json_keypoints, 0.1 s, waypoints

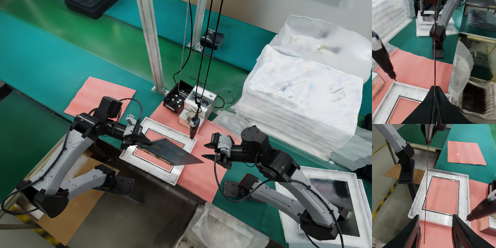R 83 -107 294, 17 87 -46, 98 -17 5, 37. L 107 106 283, -17 -90 -40, -99 16 5, 2. Camera -160 -35 974, 46 1 -89, 6 -100 2
{"right": {"points": [62.8, -211.8, 348.8, 55.5, -102.3, 292.8, 111.1, -111.8, 295.5]}, "left": {"points": [127.1, 214.2, 330.6, 96.3, 107.7, 283.5, 117.8, 104.2, 282.4]}}

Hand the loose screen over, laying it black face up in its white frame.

{"right": {"points": [62.5, -211.5, 349.3, 55.3, -101.6, 293.8, 111.2, -111.2, 296.5]}, "left": {"points": [135.0, 209.8, 336.2, 108.9, 101.2, 291.1, 128.6, 97.9, 292.1]}}
